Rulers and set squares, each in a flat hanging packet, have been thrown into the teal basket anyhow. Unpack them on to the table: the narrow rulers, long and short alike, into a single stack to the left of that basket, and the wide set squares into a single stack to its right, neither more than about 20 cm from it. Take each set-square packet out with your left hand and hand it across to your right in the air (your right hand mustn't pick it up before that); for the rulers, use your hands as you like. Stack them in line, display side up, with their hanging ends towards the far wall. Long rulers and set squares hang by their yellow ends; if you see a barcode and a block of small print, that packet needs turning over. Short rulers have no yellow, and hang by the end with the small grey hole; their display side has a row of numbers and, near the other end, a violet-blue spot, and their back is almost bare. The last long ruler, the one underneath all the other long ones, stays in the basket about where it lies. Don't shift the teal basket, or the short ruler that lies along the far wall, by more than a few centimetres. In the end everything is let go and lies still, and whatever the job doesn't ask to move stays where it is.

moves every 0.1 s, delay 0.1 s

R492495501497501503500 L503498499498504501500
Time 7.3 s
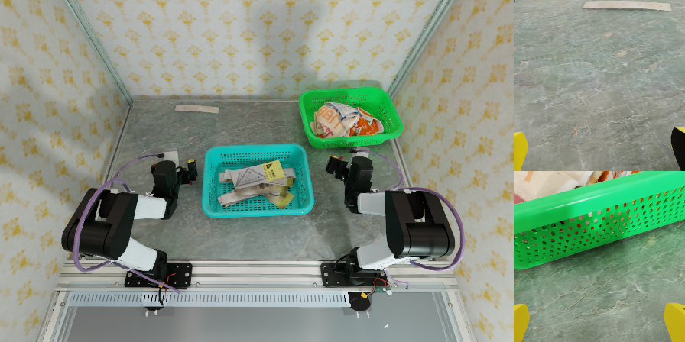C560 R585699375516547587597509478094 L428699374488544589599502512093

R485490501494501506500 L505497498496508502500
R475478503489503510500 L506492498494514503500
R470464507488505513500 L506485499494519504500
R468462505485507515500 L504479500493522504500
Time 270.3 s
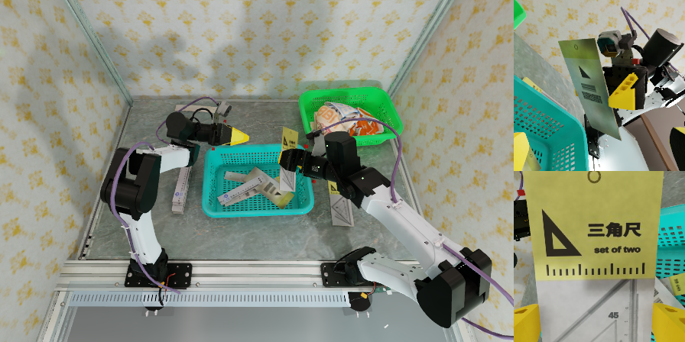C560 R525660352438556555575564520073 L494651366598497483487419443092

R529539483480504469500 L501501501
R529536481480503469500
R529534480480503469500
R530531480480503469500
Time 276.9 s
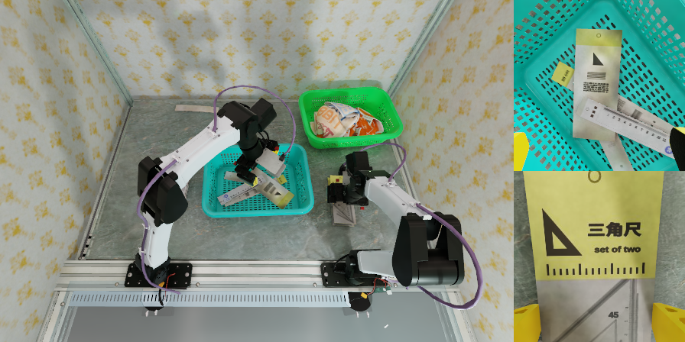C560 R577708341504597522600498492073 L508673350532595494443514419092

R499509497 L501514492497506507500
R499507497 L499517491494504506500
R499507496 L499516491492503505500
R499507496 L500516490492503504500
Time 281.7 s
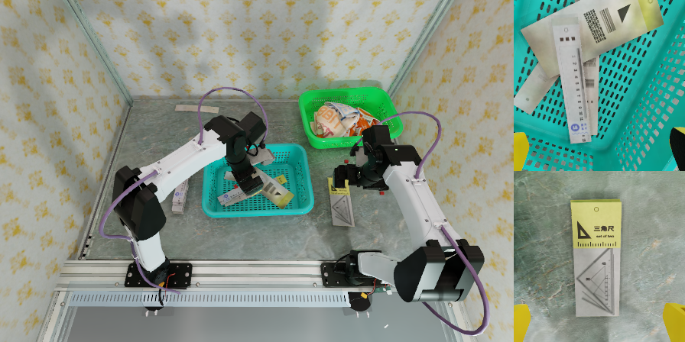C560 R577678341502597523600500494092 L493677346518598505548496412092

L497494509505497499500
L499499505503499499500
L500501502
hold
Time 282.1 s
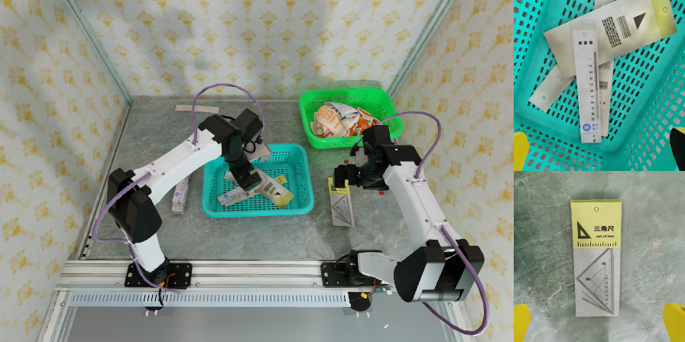C560 R577678341502597523600500494092 L492675349519598511551500414092

hold
hold
hold
hold
L499514501500500500460
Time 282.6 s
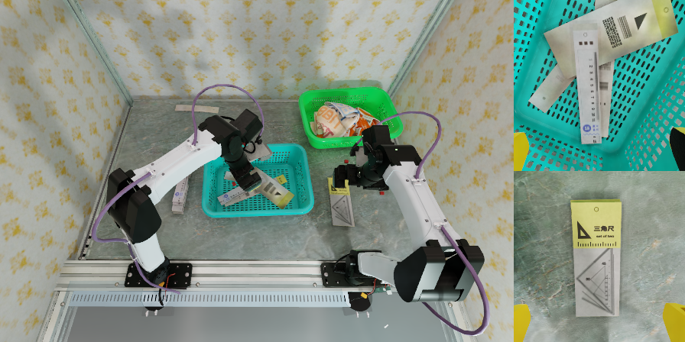C560 R577678341502597523600500494092 L492676349519597511551500414092

L498530503500500501460
L497535504499500502476
L498538508
L500540512
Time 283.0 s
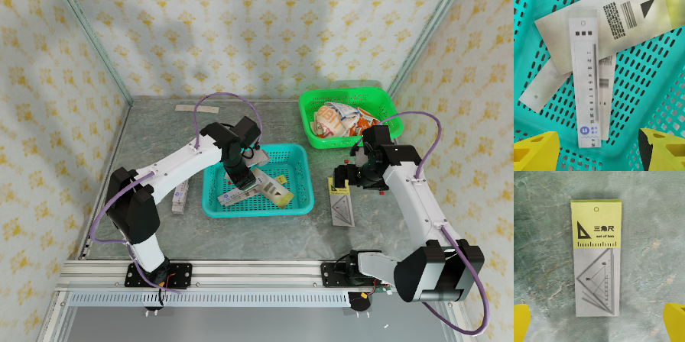C560 R577678341502597523600500494092 L490683349518598510551499414050

L498547512501502501500
L500537510
L503536509501503502500
L504537508500502502500
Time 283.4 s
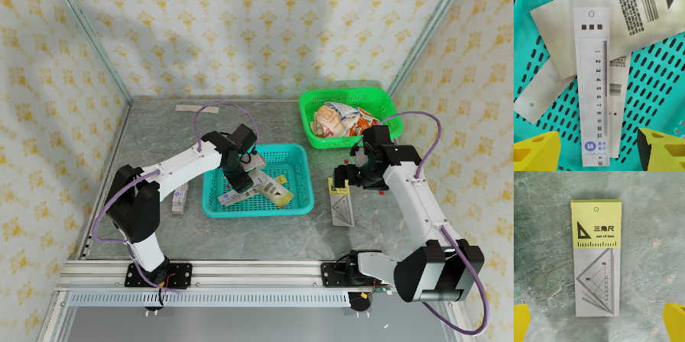C560 R577678341502597523600500494092 L489692351518598512552500415050

L502540506499502503500
L501534503498502503500
L501529503499502502500
L501527503
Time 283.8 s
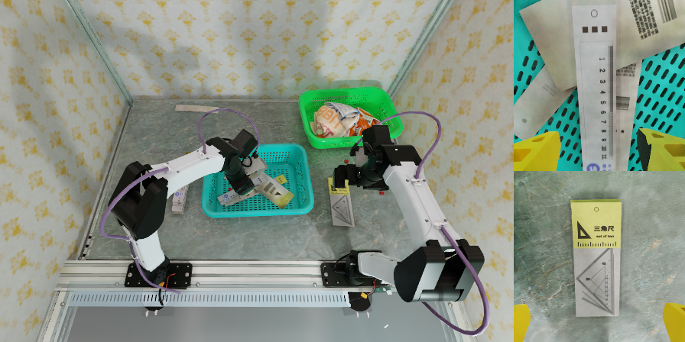C560 R577678341502597523600500494092 L489699352519597512551501414050

L500528502498502503500
L500526501498501503500
L499525500497501503500
L499525499497501503500
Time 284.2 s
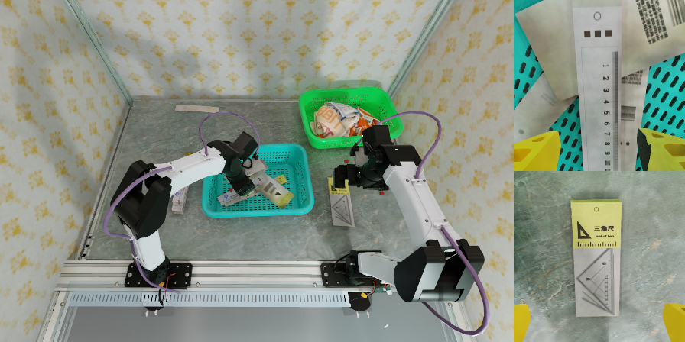C560 R577678341502597523600500494092 L490702353519597514551502414050

L499525499497501503500
L498526498497501503500
L498525498497501503500
L498522498497501503500
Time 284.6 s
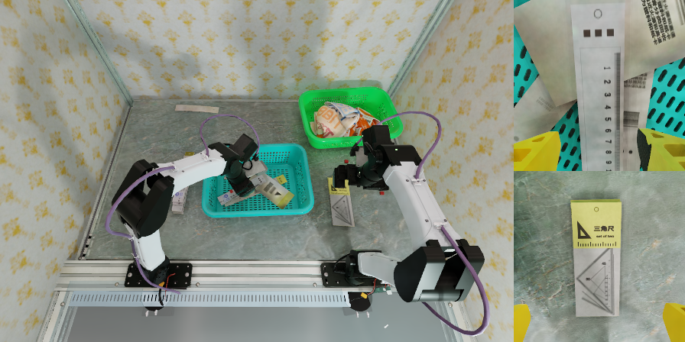C560 R577678341502597523600500494092 L490705353519597514551502414050

L499520499497501503500
L498518498496501503500
L498518497496501504500
L498518497496501504500
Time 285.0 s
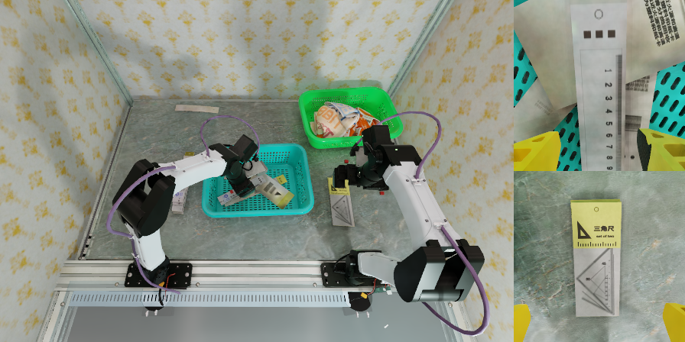C560 R577678341502597523600500494092 L490706353520597514551502414050

L498517497496502504500
L498513497497502503500
L500506499
hold
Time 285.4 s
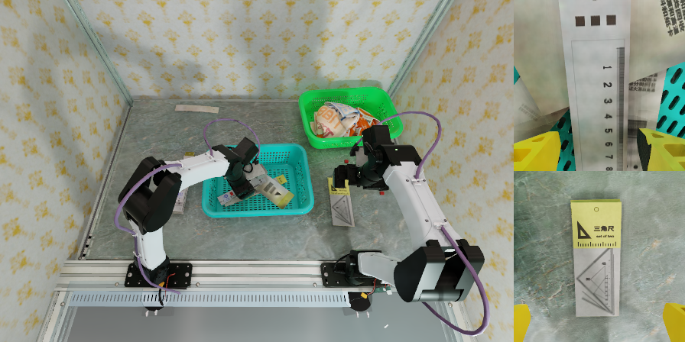C560 R577678341502597523600500494092 L489710353517598511551501414050

hold
hold
hold
hold
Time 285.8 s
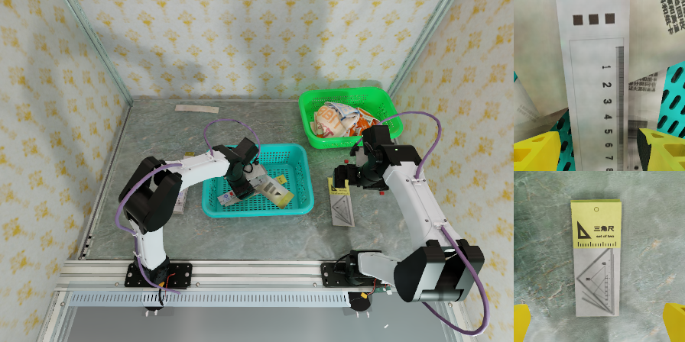C560 R577678341502597523600500494092 L489710353517598511550501413050

hold
R496498503503500503500 L501499500500500500480
R493496506506500507500 L501499500500500500480
R487494510511501512500 L501498500500500500489
R484493516515502516500 L500498501500499500495
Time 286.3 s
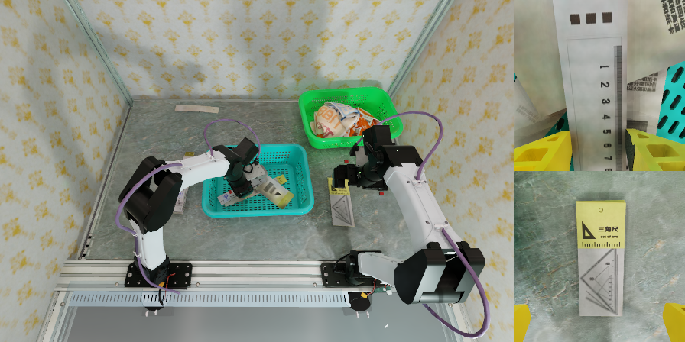C560 R576677341498597526600503494092 L489710353517598511550501413034

R481495519518504518500 L500499500500499500495
R480497520519505519500 L500499500500499500495
R479497522520505520500 L500497499500499500505
R479494525521505520500 L499495500
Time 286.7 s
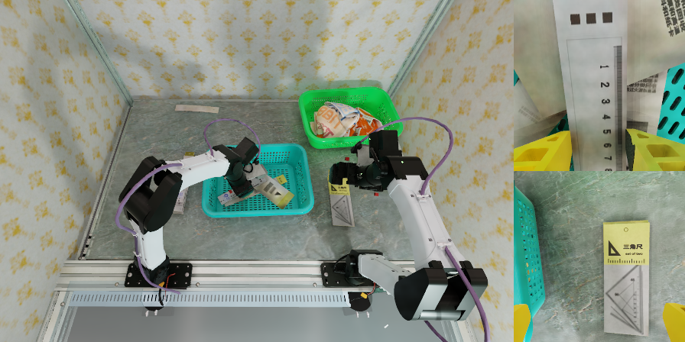C560 R571675343485590541598520494092 L490710353517598511550501413034

R480492527522505521500 L499487500500496500500
R481490527522504522500 L499480500499494500500
R482488527522503522500 L498471499498488500500
R482486527522503523500 L496464497497484501500
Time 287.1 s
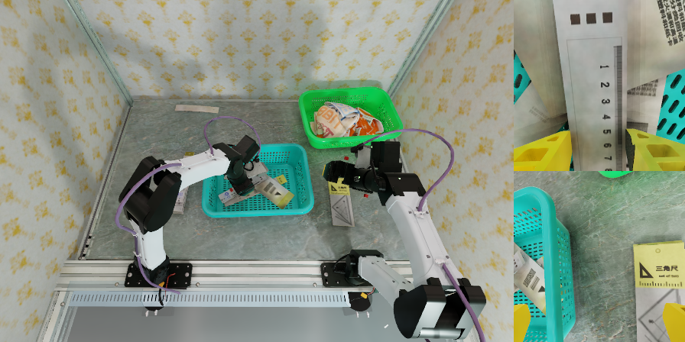C560 R565674347471577557592538495092 L490707354517598512552502415034

R483484526523502523500 L493459495496479502500
R484483525523502523500 L491456494496475502500
R486480524523501523500 L487454492496473502500
R486478523524500524500 L484453490495472502500
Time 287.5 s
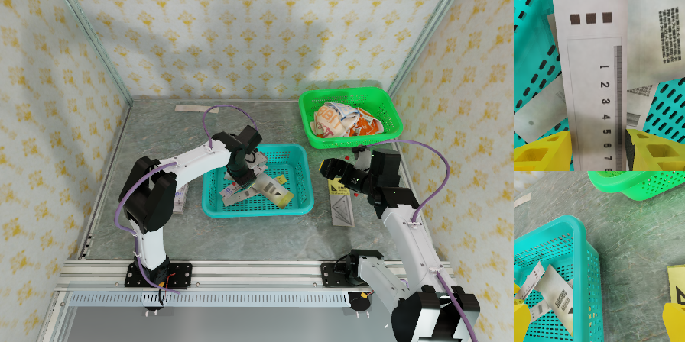C560 R561673352459560569582557500092 L491698356514598512567500425034

R487476522524500524500 L479453490496471502500
R488475520524499524500 L474453492497471502500
R488471519525498524500 L464459493497471502500
R489469518525498524500 L454464496498471501500
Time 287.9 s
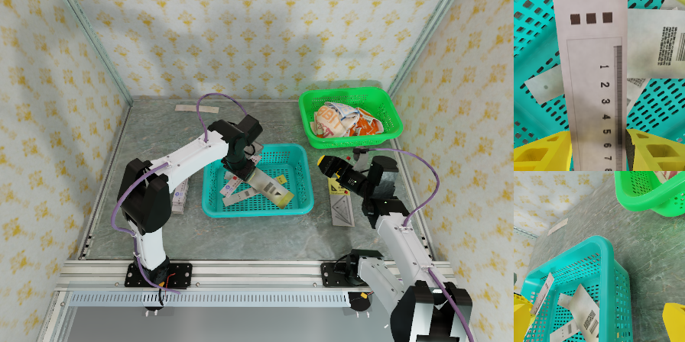C560 R557672356449538577568573509092 L488687356510599512583499444034

R490471516523498523500 L446474500499472501500
R490469514523497522500 L446480501500475501500
R492469510521497518500 L455487498500481501500
R491469508520497516500 L459494495500484502500
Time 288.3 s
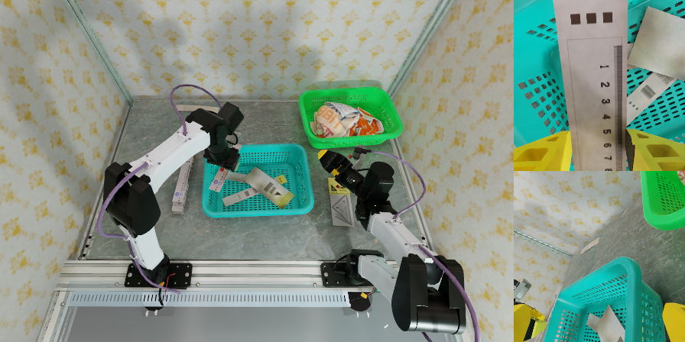C560 R555669361444516581551584519092 L474680360507599514595498467034

R491469504519497514500 L464497494500487502500
R490474502517497512500 L467497494500488501500
R492479500514497511500 L471495496501489501500
R494481499513498509500 L476495496502491500500
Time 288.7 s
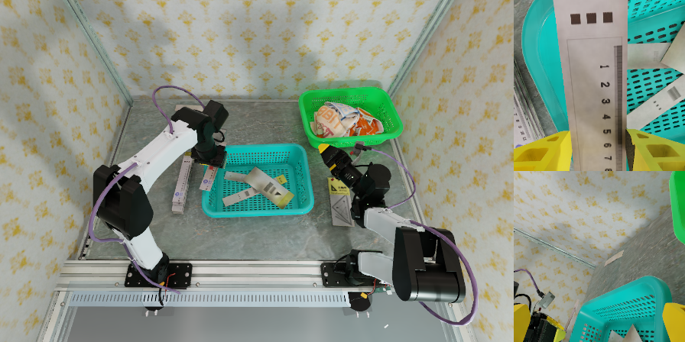C560 R553664365441499581540587529092 L465680360503599514598499479034

R496485497510499507500 L483495495502493500500
R495487497509499506500 L486494494501494500500
R495490498508500506500 L487492495501493500500
R495493500507500506500 L486491496502493500500
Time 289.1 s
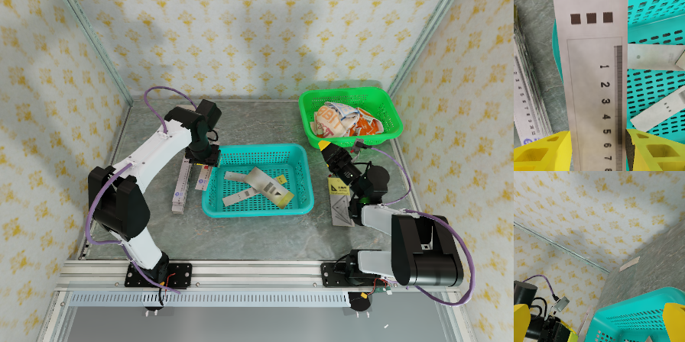C560 R551661365440490579533587536092 L461680361502599514599500485034

R496493501507501506500 L485490496502492500500
R497490501508502506500 L485489496502492500500
R498490501508502505500 L487488495502493500500
R500490500507502504500 L489489494502494500500
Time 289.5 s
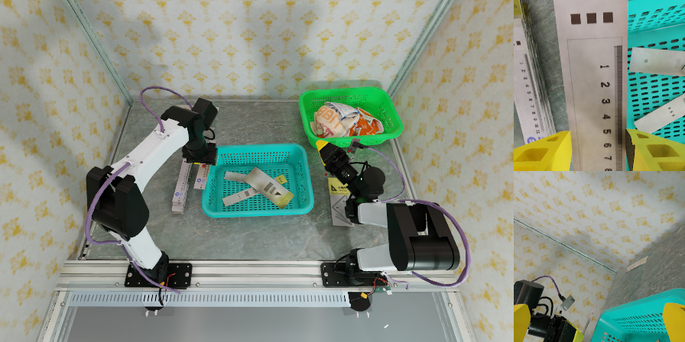C560 R549661366439486578529588539092 L458680362502599514599500490034

R502491499506503503500 L492489493502496500500
R502491499506503503500 L493489493501497500500
R502493499505502502500 L493490493501497500500
R502494499505502502500 L493490493501497500500
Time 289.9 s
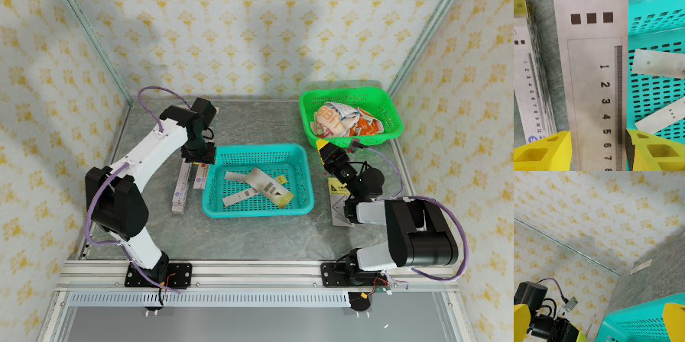C560 R549660366439483578528587541092 L457680362502599515600500492034

R501496499504502501500 L494491494
R501496498503501501500 L496495495
R500498498 L497500496
L498504498
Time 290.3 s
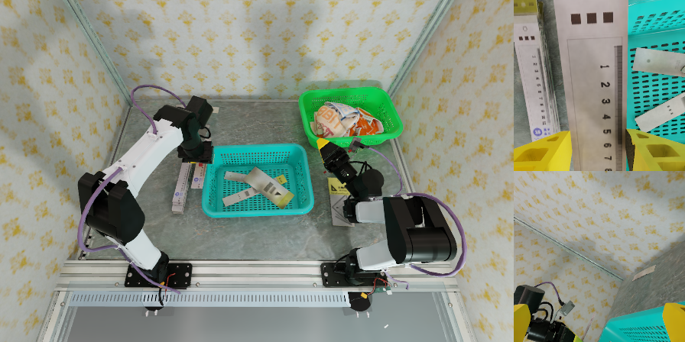C560 R549658367441479578527586544092 L456676361502599517600499494034

R501503499 L499504499
R500504499 L500504499
R500503500 L500504499
R500503500 L500504499
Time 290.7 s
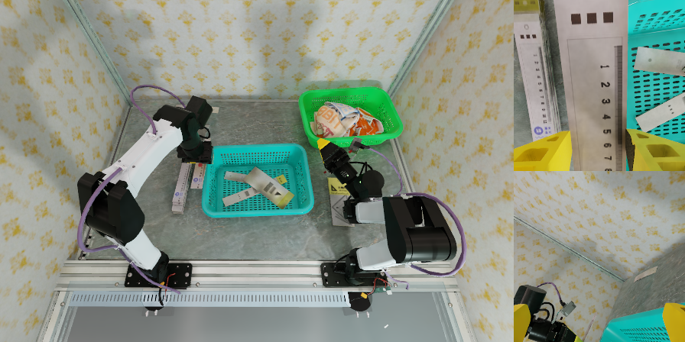C560 R549658366441479578527586544092 L456676360501599516600499495034

R500502501 L500503500
R500502500 L501502500
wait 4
L487506501
L472512501
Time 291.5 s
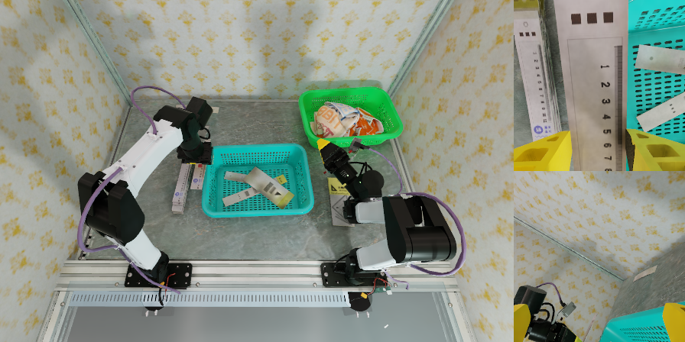C560 R549658366441479578527586544092 L455677360501599515600500495034

L467512502
L470512506504502499500
L476512511507505497500
L476518513507505497500
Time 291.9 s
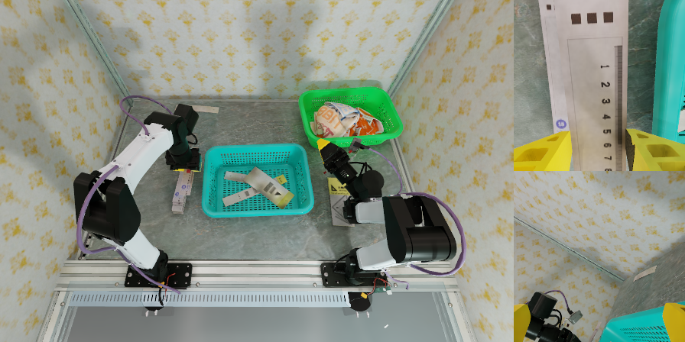C560 R549658366441479578527586544092 L443685357497600508600503499034

L483513514507505497500
L488515516508505497500
L493516516508506496500
L493519514507505496500
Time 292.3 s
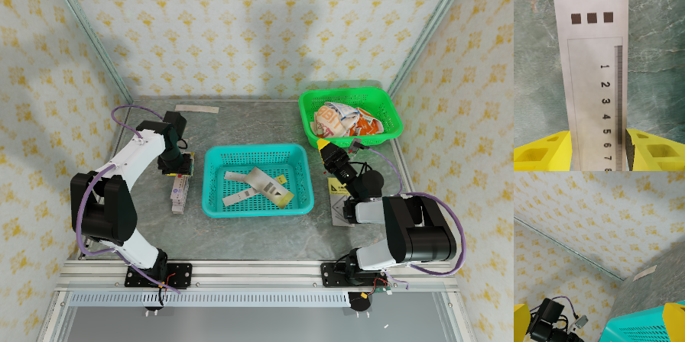C560 R549658366441479578527586543092 L436692357496600508600504498034

L497511515507504496500
L502510515507504496500
L505510515506504496500
L504513512505503496500
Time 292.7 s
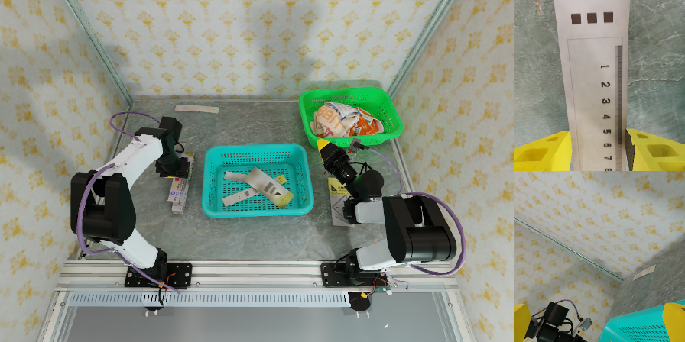C560 R549658366441480578527586543092 L432697358496599510600504497034

L504511511504503496500
L505511511504503496500
L505510511503503496500
L505512510503502496500
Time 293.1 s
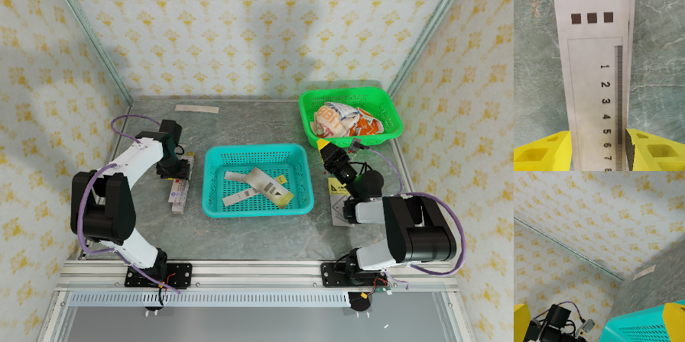C560 R549658366441480578527586543092 L432700358497599512600504496034

L505510510502502496500
L506510509502502496500
L506509509503502496500
L506508508503502496500
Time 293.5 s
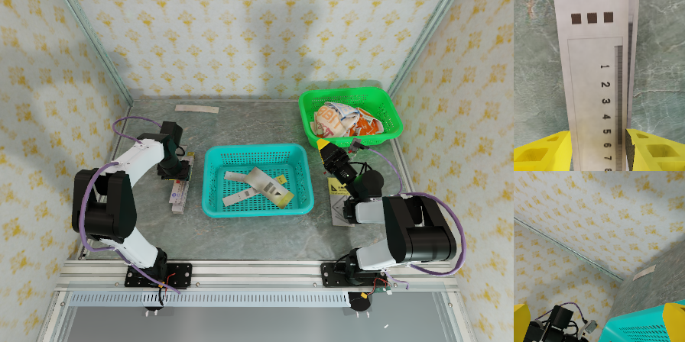C560 R549658366441480578527586543092 L432702359497599512600504496034

L506506508502502496500
L506503509503502496500
L506502509503502496500
L506502509502502496500
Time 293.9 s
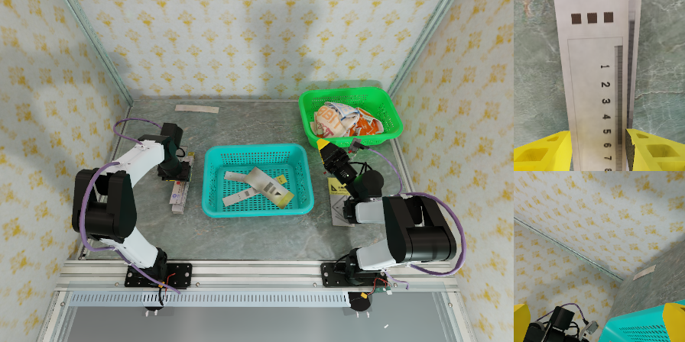C560 R549658366441480578527586543092 L432703359497599512600504496034

L506502508502502496500
L505502507502502497500
L503500506502502498500
L502499505
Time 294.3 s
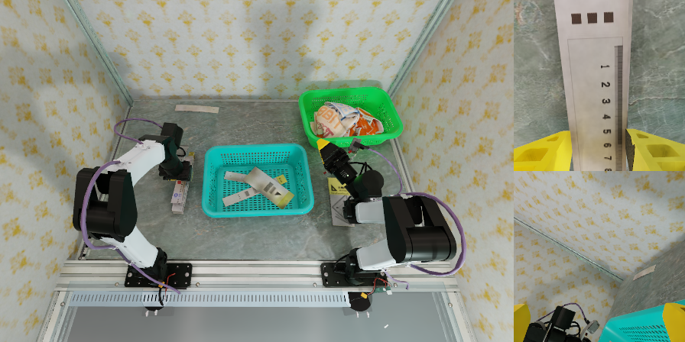C560 R549658366441480578527586543092 L433704360499599513600501495034

L501500503
hold
hold
L500498501
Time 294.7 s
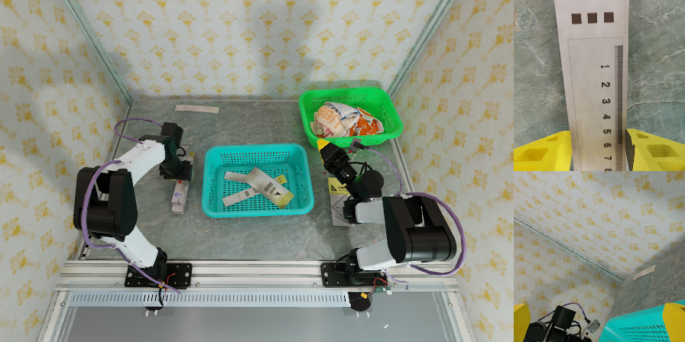C560 R549658366441480578527586543092 L434704361500599514600500494034

L500498501
L500498501
L500498501
L500498501
hold
L500498501
L500498501500500500519
L499498501500500500519
L500499500500500500513
hold
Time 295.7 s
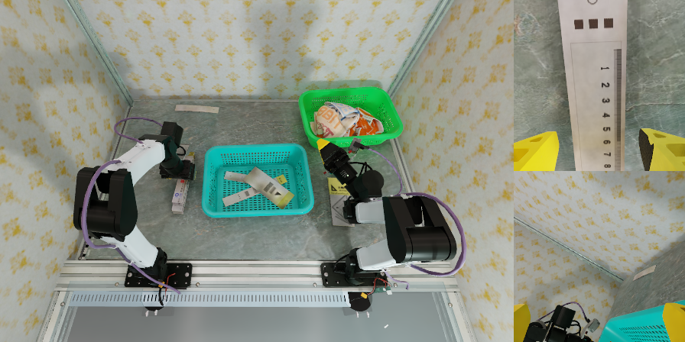C560 R549658366441480578527586543092 L434704361500599514600500494052

L499501498
L499501498
L499501498
L499501498
L499494498500502500500
L500488498500503500500
L501474499501509499540
L502462499501515497540
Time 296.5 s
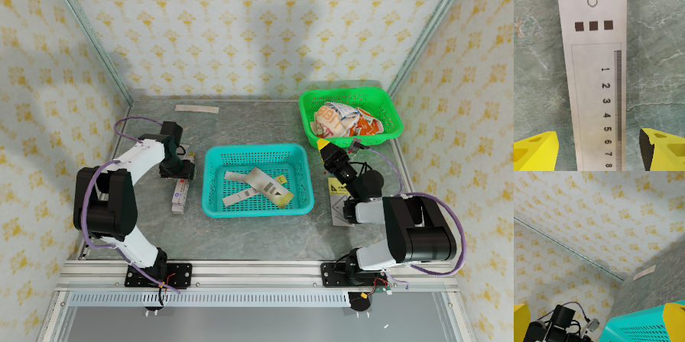C560 R549658366441480578527586543092 L433703362500599515600501492062

L504457497502521495522
L507457493501525494500
L512462489500528494500
L516467487500529493500
